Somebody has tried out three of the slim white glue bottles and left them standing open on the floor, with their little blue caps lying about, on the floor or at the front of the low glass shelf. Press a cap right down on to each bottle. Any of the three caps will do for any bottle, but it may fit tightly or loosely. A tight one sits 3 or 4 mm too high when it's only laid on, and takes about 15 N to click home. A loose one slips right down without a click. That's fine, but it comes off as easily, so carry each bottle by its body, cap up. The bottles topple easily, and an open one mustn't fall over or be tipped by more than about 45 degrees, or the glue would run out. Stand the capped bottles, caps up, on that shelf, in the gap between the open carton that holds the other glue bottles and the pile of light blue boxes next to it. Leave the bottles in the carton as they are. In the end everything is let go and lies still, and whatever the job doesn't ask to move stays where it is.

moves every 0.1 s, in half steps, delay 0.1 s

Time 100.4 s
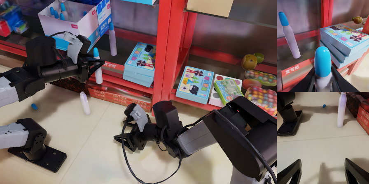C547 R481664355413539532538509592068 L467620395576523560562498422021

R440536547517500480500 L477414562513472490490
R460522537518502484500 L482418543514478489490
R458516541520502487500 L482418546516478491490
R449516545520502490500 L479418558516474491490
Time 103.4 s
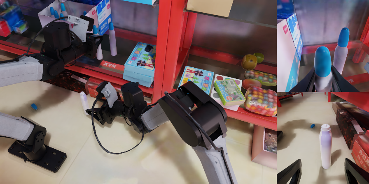C547 R455663382410524536538503593068 L462618426551517584586499448021

R501484512507502502500 L493516500497496502490
R502490509 L494514502
R500492507 L494516502
R501494504 L493518500495496504490
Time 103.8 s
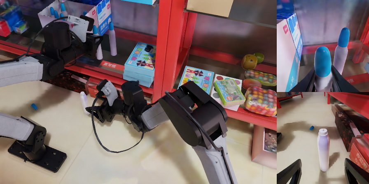C547 R454661383410523537538502592068 L462618426551517585586499449021

R501496504 L493518500495496504490
R501498504 L494516502
R500498503 L494514502
R500498503 L494514502
R501498504 L494514502
R500498503 L494514502
R500498503 L494514502
R501498504 L494514502
R501498504 L494514502
R500496503 L494514502
R500498503 L494514502
R501498504 L494514502
L494514502
L494514502497498502519
L494514502497498502519
L494512502497498502515
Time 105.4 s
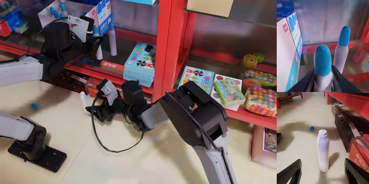C547 R454661383410523537538502592068 L461621426550520584586499449031

L500474503508498497500
L501458502512500493500
L501458502512500493500
L498442487514502492500
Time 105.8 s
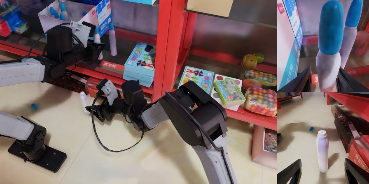C547 R454661384410522537538502592068 L460626426548525584587499450039

L494426475516504491500
L481416452516504491500
L473414438517504490500
L472420436514504495508
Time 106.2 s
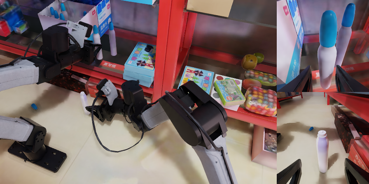C547 R454661384410522537538501592068 L457623421548526584587499450039

L473432440510506500508
L480446453504508512500
L484446462504510522500
L489438476506514528500
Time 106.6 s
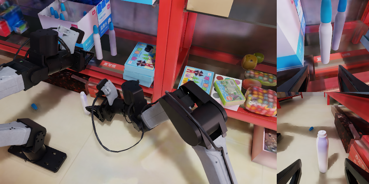C547 R454661384410522537538501592068 L451626411546538580586501450046

L492432483509516528500
L493438490509518528500
L494444492507520530500
L494456495503522530500
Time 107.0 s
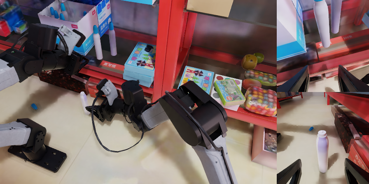C547 R454661384410522537538501592068 L447628406540556573582513444046

L495460496503524530500
L493460498503526528500
L492462499503528528500
L487468500503530528500
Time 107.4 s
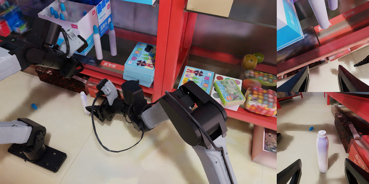C547 R454661384410522537538501592068 L443633403531573561573523435046

L487474502503532528500
L480484503502534526500
L475488504504536525500
L469494506505538524500
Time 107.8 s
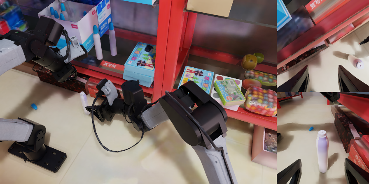C547 R454661384410522537538501592068 L436641400520586546560527424046

L468502507505540524500
L479496508506534515500
L475510504504534515500
L468524501502532516500
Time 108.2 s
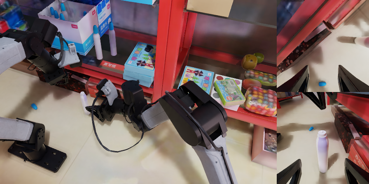C547 R454661384410522537538501592068 L428645399513591540546530416046

L469528498502532516500
L466528501502532519500
L460528503503534520500
L460524507504530519500
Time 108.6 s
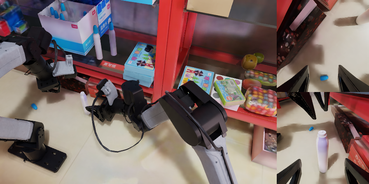C547 R454661384410522537538501592068 L420654396507595532533528410046

L453524508501532524500
L444524509500534530500
L457512512502528523500
L457506512499528526500
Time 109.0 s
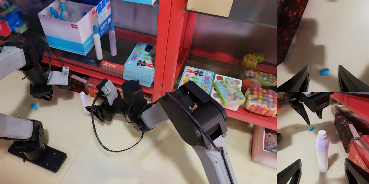C547 R454661384410522537538501592068 L412662393499597524519524405046

L451504514496530531500
L441508514491530534500
L438506514488532537500
L440504517486532535500
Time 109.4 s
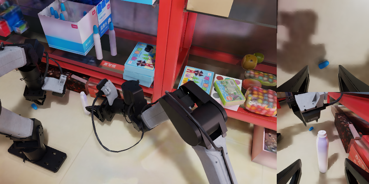C547 R454661384410522537538501592068 L404666391488598514504515401046

L446500521488530531500
L456494525494524525500
L466492528500520520500
L474492532505516516500
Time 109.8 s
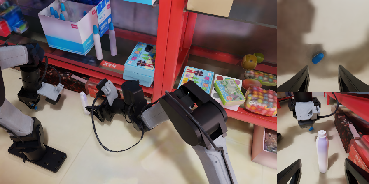C547 R454661384410522537538501592068 L397670389475597503491500400046

L478494531505514514500
L482496526503512510500
L485494524503508508500
L490496523506506505500
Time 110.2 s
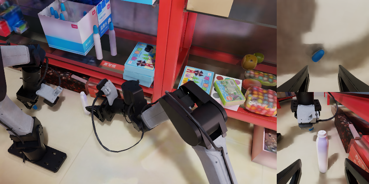C547 R454661384410522537538501592068 L394672390469595501485496401046

L492498526510506503500
L494502525510506503500
L497498522510504503500
L497492522510504503500
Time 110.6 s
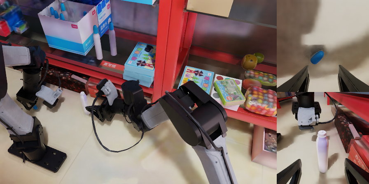C547 R454661384410522537538501592068 L393674390467595500484494401046

L499488526511504502500
L500486527513504500500
L500486527512504499500
L500486527512504499500
L500486527512502499500
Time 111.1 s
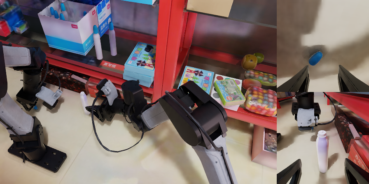C547 R454661384410522537538501592068 L392674390467594500484494402046

L500486527512502499500
L500486527513502500500
L500486527513502500500
L500486527512502499500
L500486527512502499500
L500486527513502500500
L500486527513502500500
L500486527512502499500
L500486527512502499500
L500486527512502499500
L500486527513502500500
L500486527513502500500
L501486524510502500500
L501486524510502500500
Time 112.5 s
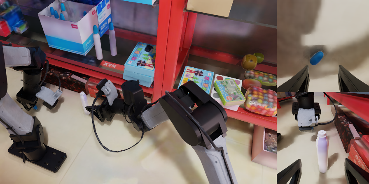C547 R454661384410522537538501592068 L392674390467594500483494402046

L501486524510502500500
L501486524510502500500
L501486524510502500500
L501486524510502500500
L501486522510502500500
L500486520509502498500
L500488517507502500500
L500488517507502500500
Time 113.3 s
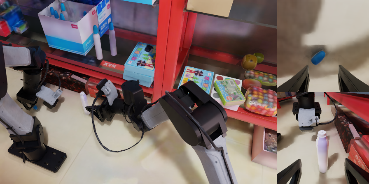C547 R454661384410522537538501592068 L392674391466594501483495402046

L501490512504500499500
L500498500500500500500
L501502494497498500500
L501500494
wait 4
R482504506 L499516506504498499500
R462508513500502497500 L497530512509498498500
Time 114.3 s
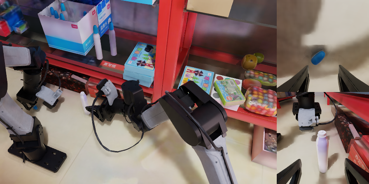C547 R454660384410522537538501592068 L392674391466594501483495402046

R468510511 L498530504
R465514506 L500532487
R460514503 L502532489
R461514502 L503530490
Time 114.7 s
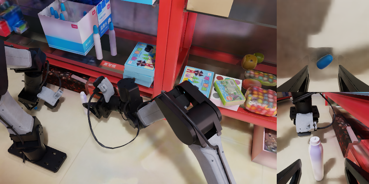C547 R450661388410522539540500592068 L392677393466594505483500401046

R468514497 L502528486496498498495
R472512496 L503524488499498498495
R478510494 L503522488499498498466
R484510492 L503518488496498498468
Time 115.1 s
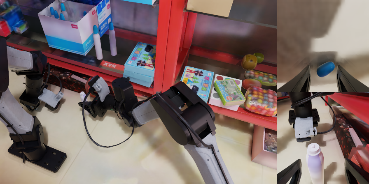C547 R447662390411522539540499592068 L392680393466594505483500401034

R487510490 L502512489496498498485
R487510490 L502510489496498498488
R489510488 L502508489496486498488
R489508488 L502506489498472497488
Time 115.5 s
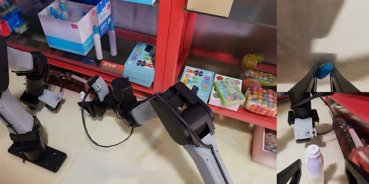C547 R446662390411522539540499592068 L392680393466594505484500401023

R489508488 L502504493499460498490
R489508488 L502504493499454498490
R489508488 L504502495502452499490
R489508488 L503502498504452499490
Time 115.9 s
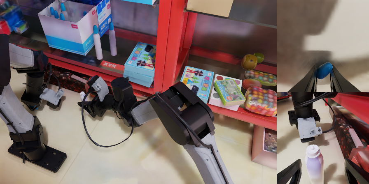C547 R446662390411522539540499592068 L391680392466594497501498400023

R490506490 L504500499504452499490
R494504495 L504500502504452499490
R499504498 L505498504504450499490
L505498506506450501490
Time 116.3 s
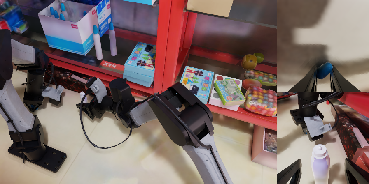C547 R445663388410523538539500592068 L391680391467594489523496403023

L504498509507460500490
L503498510509470498490
L504498512508482497527
L504498512506488498527
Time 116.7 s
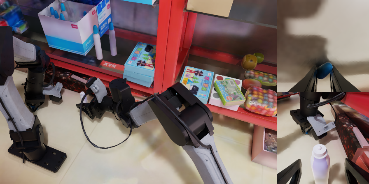C547 R445663388410523538539500592068 L391680390467593483540498408027

L504498512505492496517
L505498514505494496500
L505498514505496496500
L505498514505496496500
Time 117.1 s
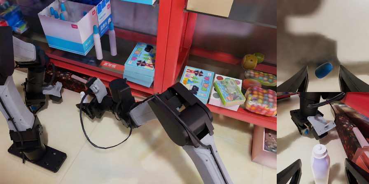C547 R445663388410523538539500592068 L391680390467593483542498409048

L504496515505510496500
L504496515505526496500
L505494514504538495500
L504492509503546498500
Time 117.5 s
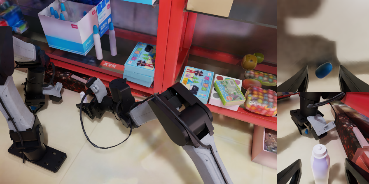C547 R445663388410523538539500592068 L391680390467593483540497408048

L504496502500550497500
L504500495498550497500
L504504495496552498500
L504504495497554500500
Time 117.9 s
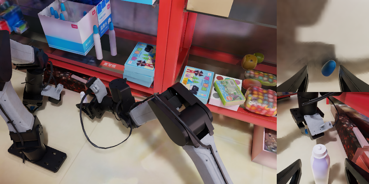C547 R445663388410523538539500592068 L391679392467594493520499402048

L505506494497554500500
L505506494497554500500
L505506494497540500500
L505504494496526498500
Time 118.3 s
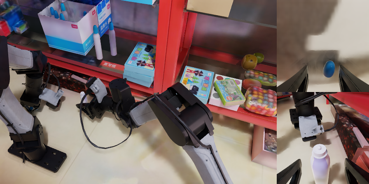C547 R445663388410523538539500592068 L391680393466594502493500400048

L505504494496514498500
L506504495499508498500
L506504495500506497500
L506504495
